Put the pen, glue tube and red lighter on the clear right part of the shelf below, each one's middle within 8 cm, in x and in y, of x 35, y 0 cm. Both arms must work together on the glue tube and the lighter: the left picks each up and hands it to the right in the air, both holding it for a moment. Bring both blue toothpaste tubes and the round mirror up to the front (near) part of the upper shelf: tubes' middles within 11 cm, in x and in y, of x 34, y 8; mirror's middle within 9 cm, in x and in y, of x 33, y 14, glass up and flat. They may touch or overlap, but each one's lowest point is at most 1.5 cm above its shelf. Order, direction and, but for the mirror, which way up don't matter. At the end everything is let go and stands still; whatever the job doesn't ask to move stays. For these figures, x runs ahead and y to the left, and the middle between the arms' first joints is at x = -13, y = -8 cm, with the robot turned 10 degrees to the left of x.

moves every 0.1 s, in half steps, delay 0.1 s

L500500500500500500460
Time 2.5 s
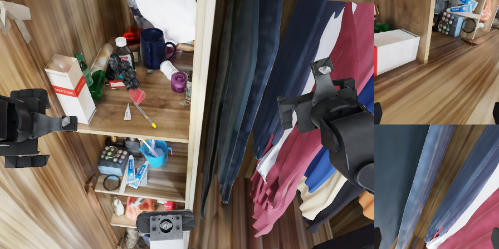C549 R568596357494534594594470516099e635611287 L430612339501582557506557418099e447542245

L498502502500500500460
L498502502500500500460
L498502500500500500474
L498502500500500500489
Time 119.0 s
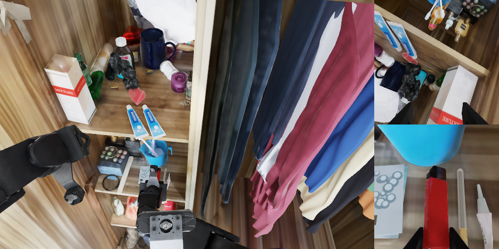C549 R478744383505565576600500494022e538709315 L446621339513567574411540479044e446542242

R498508494
R500504498
hold
hold
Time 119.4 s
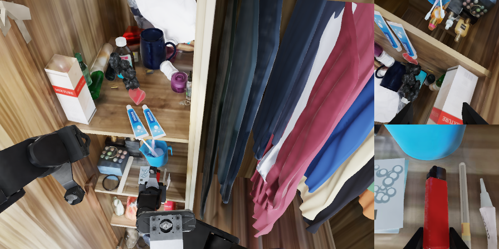C549 R477745382505565576600500494022e537709315 L446621339513567574411540479044e446542242

hold
hold
R500500500500500500514
R498500500500500502512
R500500500500500500510
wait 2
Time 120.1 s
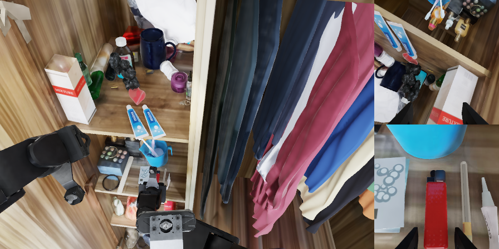C549 R477745382505566575600500494032e537709315 L446621339513567574411540479044e446542242

hold
R492466492502498500500
R487432483502496500500
R454426491510476505511
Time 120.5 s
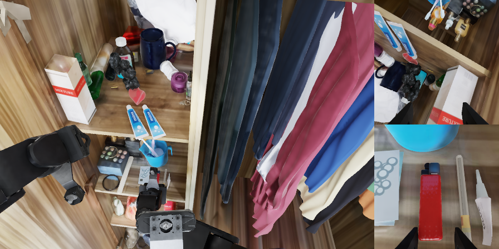C549 R476744377506570571600499493032e537708316 L446621339513567574411540479044e446542242

R439432512516464507511
R455472507510466503514
R458488506510466501509
R455490507510466501514
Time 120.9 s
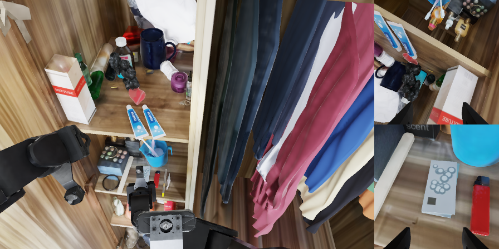C549 R462737377484564575598502519050e537707319 L446621339513567574411540479044e446542242

R453488507510466501510
R457488512510466501514
R459492514510466499510
R465498514510468497514e510472541
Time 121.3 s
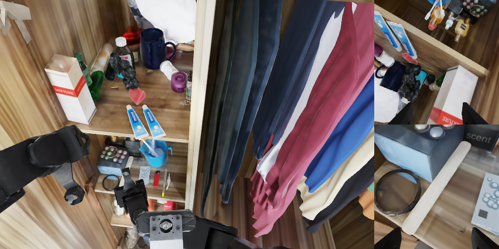C549 R447734374461559571589505545067e537705321 L446621339513567574411540479044e446542242

R465504516510468497510e508468543
R467506522512470495512
R475512525508478494508
R485512523504486494505
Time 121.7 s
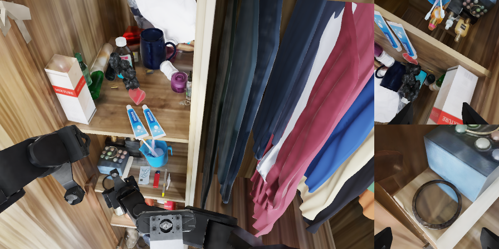C549 R438735374447556564578503563081e536701326 L446621339513567574411540479044e446542242

R488510525504494496500
R482504527
R481504523
R489498523
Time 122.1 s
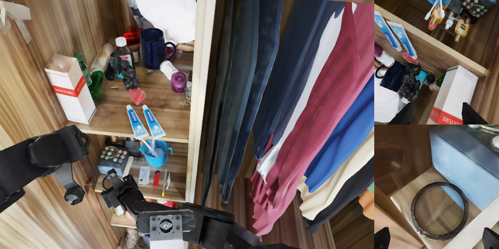C549 R435740377445556561575501566083e534699328 L446621339513567574411540479044e446542242

R495498524e491478521
R497498524e491478521
R493496524506498496500
R489498519
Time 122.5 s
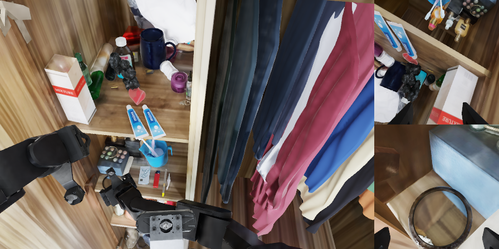C549 R434741379445556562575501566083e531697329 L446621339513567574411540479044e446542242

R491500517
R495494518
R499492516
R499488514
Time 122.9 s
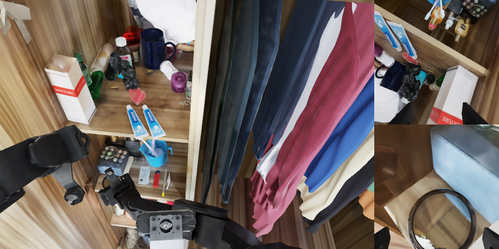C549 R432743380445557562575501566083e529697329 L446621339513567574411540479044e446542242

R499486514
R497486512
R499486512
R499490510
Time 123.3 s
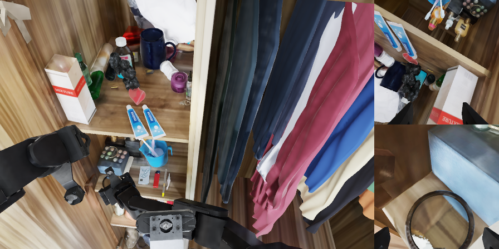C549 R432741381445556562575500566083e529696330 L446621339513567574411540479044e446542242

R500496504
hold
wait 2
R496506504504494504500
R492510508508490506500
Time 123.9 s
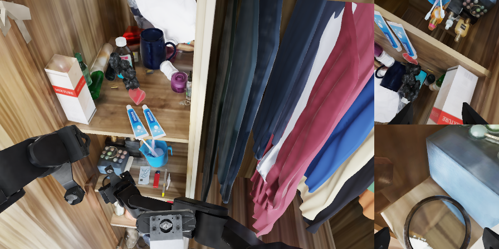C549 R431740381442553561573501568083e529696330 L446621339513567574411540479044e446542242

R503516510506496500500
R505516510504498500500
R498512506506494506500
R500512506504496504500
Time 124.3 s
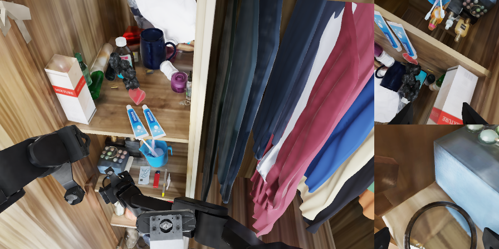C549 R430742383437548561570500572083e529696330 L446621339513567574411540479044e446542242

R504516506502496502500
R500514504504494504500
R506510506
R506508504
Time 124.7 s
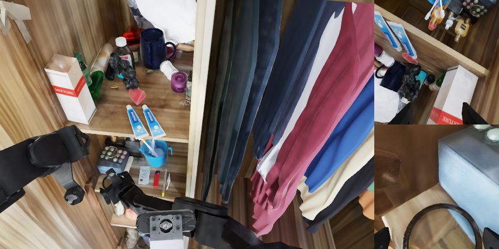C549 R430745384434545560567500574083e529696330 L446621339513567574411540479044e446542242

hold
hold
R500502502502498502490
R498502504506496506490
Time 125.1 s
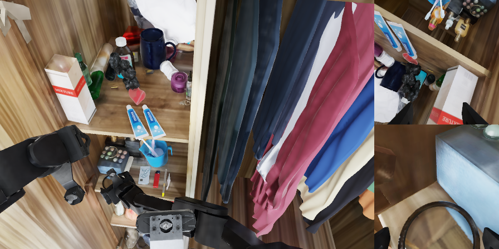C549 R430745384433544560567500575079e529696330 L446621339513567574411540479044e446542242

R502504504504498504460
R502506502500500500460
R502504500500500500460
R502504500500500500460
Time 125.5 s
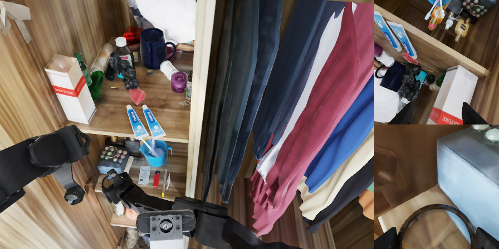C549 R429745384432542560566500575070e529696330 L446621339513567574411540479044e446542242

R502504500500500500460
R502504500
R502504500
R502504500
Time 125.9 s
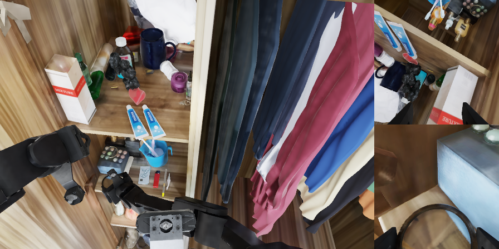C549 R429745384432542560566500575070e529696330 L446621339513567574411540479044e446542242

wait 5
R502496498
R502488498
R511476491
R517466483
R530452470502496504490
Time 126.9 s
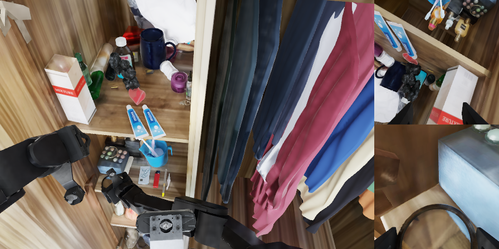C549 R430742383433544560566500575070e532696331 L446621339513567574411540479044e446542242

R540446460
R546424439513502519490
R549408421520506533490
R552408407518506537490e585540453
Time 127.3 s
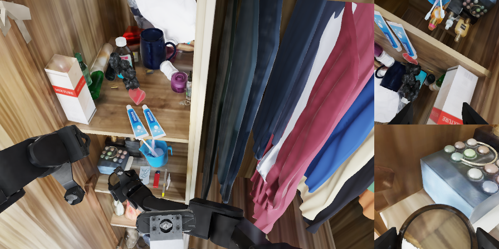C549 R441730378434534567570498571070e544700328 L446621339513567574411540479044e446542242

R559400417520508535490e577532454
R559394421522506533490
R561402417518508537490
R565404420518510537490
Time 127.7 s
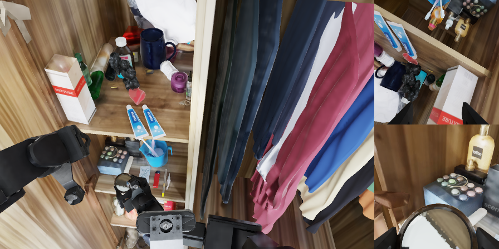C549 R453713365436507576577503564070e557706319 L446621339513567574411540479044e446542242

R569404424518512535490
R570398430518512533490
R570396432518510531490
R564390440517510525490
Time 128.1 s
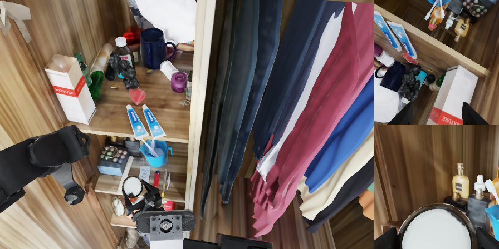C549 R464698355444486581581509558070e563711310 L446621339513567574411540479044e446542242

R557386445511508517490
R541376452507502510490e500482534
R536370460506502504490e489472555
R526354473508498496490
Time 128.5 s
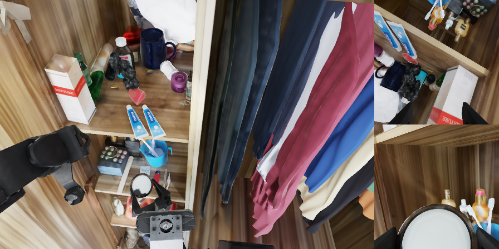C549 R474676346452479585586507550070e563710311 L446621339513567574411540479044e446542242

R519352479504498494490
R511346481502498496490
R515342491500498498490
R505350514498494498490
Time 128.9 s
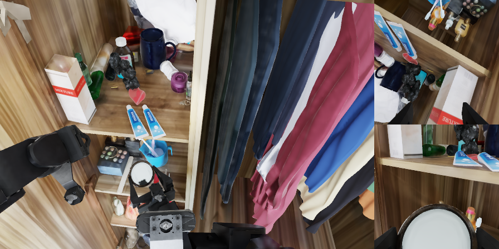C549 R475655345450491586587496550070e555702324 L446621339513567574411540479044e446542242

R492362536494492496490
R481400547494490498490
R475436551494490502490
R472478560488494495490
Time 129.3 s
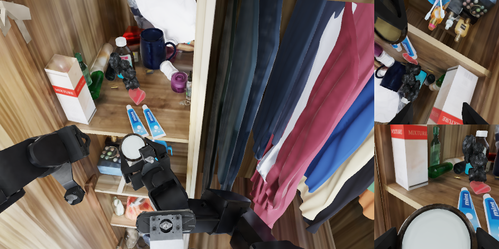C549 R469638353442501582582495558070e546689339 L446621339513567574411540479044e446542242

R483484545494496498490
R483478543496496498490
R471490548488490495490
R470482564490494495490
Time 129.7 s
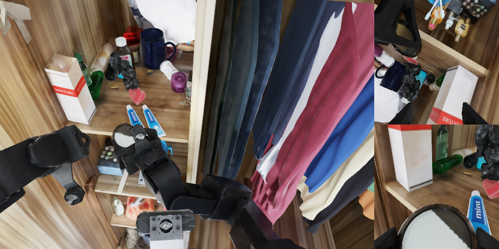C549 R463638363437512577577497563070e546682344 L446621339513567574411540479044e446542242

R481484545492498500490e502456526
R482486539494498500490e503458524
R474492533494492496490
R482498539494496496490
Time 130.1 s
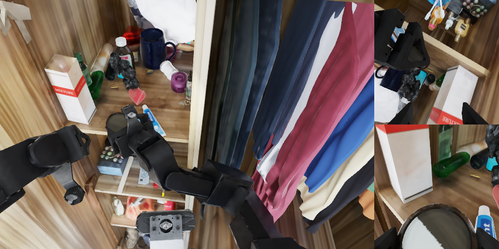C549 R458638371435518574575499566070e546676348 L446621339513567574411540479044e446542242

R486492535494498498490
R489486523496498500490e499472514
R489488513498498502490e499476512
R494496506500500500490
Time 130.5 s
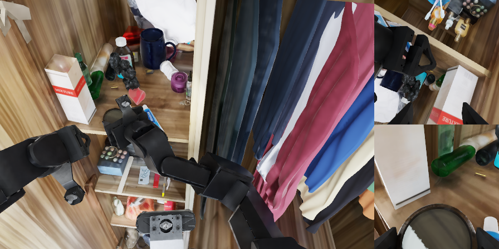C549 R454639378434524571573500568070e546672350 L446621339513567574411540479044e446542242

R494506504498498498490
R492506502
R494504502500498498490
R494506500e502488506
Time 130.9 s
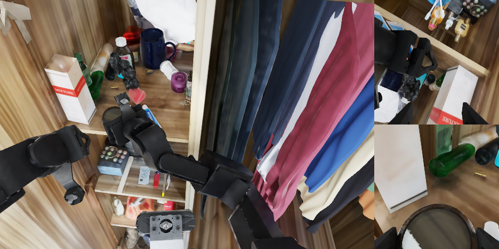C549 R453641380435527571574501568070e546671350 L446621339513567574411540479044e446542242

R494504498498498500490
R500496498
R504492498
R504492498
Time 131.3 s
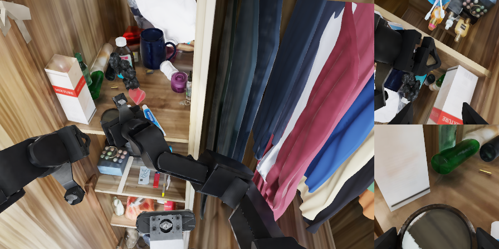C549 R452642380434528570573501569070e546670351 L446621339513567574411540479044e446542242

R504492498
R502492496
R500494494
R500496494
R500496496
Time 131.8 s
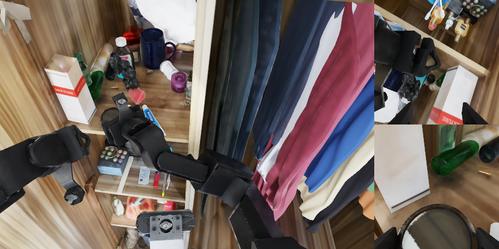C549 R452642380434528570573501569070e546670351 L446621339513567574411540479044e446542242

R500496496
R500498496
R500498496
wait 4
R500506500496500494490
R500512500493500490490
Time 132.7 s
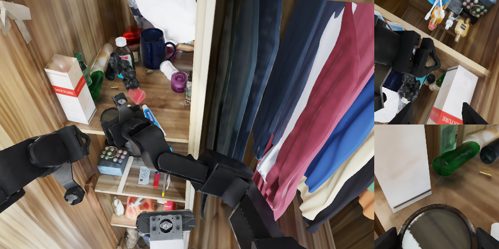C549 R452642379434530569572501569070e546670351 L446621339513567574411540479044e446542242

R500504504496502496516
R502502506498502500516
R500506506498502500514
R500504506
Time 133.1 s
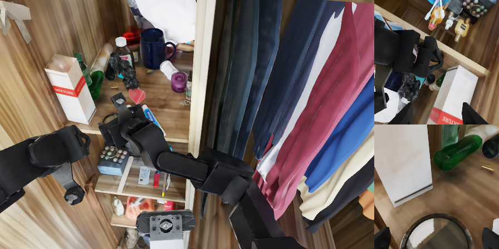C549 R452642378434532568572500569083e546668352 L446621339513567574411540479044e446542242

R500504506
R500504506
R500504504
R515482489508500506500
R527462476517500515500
R543462454517494515500
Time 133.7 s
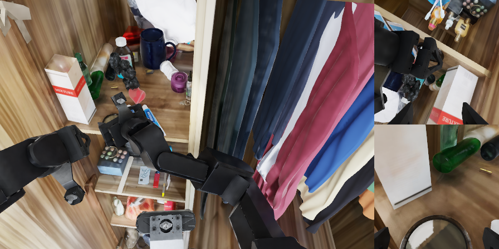C549 R453638377434525571573499569083e548669352 L446621339513567574411540479044e446542242

R549482449507490510500e548508495
R547492457504492508500e547510493
R530496472504496504500
R520498473502496504500
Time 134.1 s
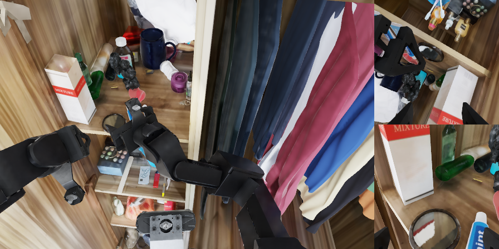C549 R460634370429518568569500572083e554669351 L446621339513567574411540479044e446542242

R521502475502496502500
R525502477
R525502481502498502500
R519502483
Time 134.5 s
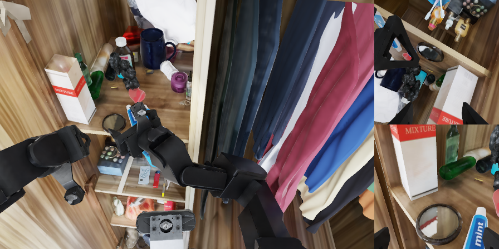C549 R463633366428516567568499573083e556670351 L446621339513567574411540479044e446542242

R519504485500498502500
R519502485500498504500
R519502485500498504500
R519502487
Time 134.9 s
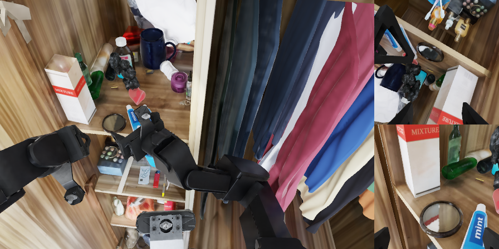C549 R465633363426515566567499575083e557670350 L446621339513567574411540479044e446542242

R514502493
R512502497
R510504501
R510504501
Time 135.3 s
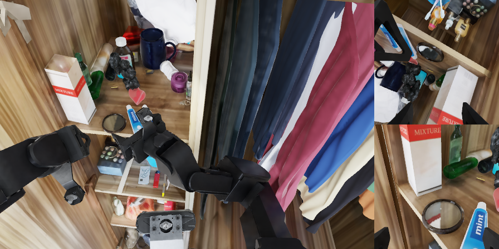C549 R466633363426514566566499575083e558671350 L446621339513567574411540479044e446542242

R510504501
R510504501
R508502500
R504500498
hold
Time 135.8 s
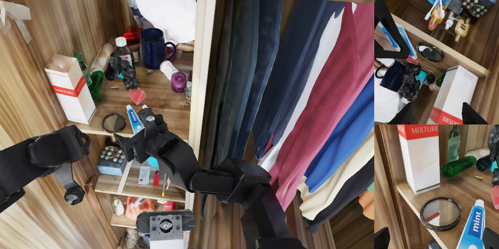C549 R467633363426514566567500575083e559672349 L446621339513567574411540479044e446542242

hold
hold
hold
hold
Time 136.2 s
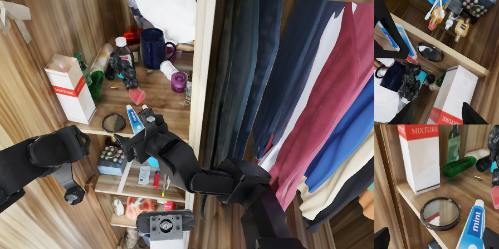C549 R467633363426514566567500575083e559672349 L446621339513567574411540479044e446542242

hold
hold
hold
hold
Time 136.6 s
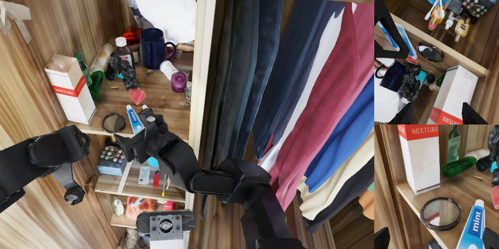C549 R467633363426514566567500575083e559672349 L446621339513567574411540479044e446542242

hold
hold
hold
hold
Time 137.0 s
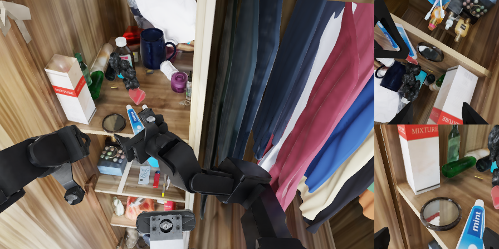C549 R467633363426514566567500575083e559672349 L446621339513567574411540479044e446542242

done
